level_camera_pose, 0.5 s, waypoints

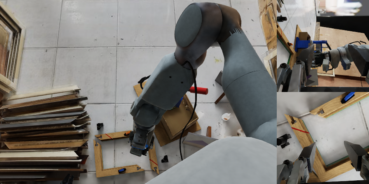R 5 1111 194, -7 97 -22, -96 -1 27, 51. L -231 972 72, 37 0 93, 1 -100 0, 59. Camera 1190, 0 93 37, 100 0 0
R501778299493597478404499527051 L442743268537500593501400500059

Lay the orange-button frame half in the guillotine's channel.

R511780307502598479400500491052 L442743268537500593501400500060
